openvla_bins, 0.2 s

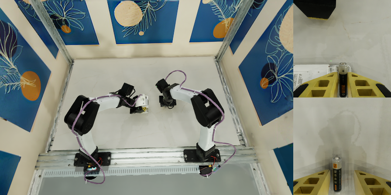R 131 46 1071, 3 31 95, 100 -3 -2, 27. L -14 71 1014, 73 32 61, 0 88 -47, 9. Camera 956, -1 -51 -86

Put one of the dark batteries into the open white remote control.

128 128 128 128 128 128 78 128 128 128 128 128 128 9
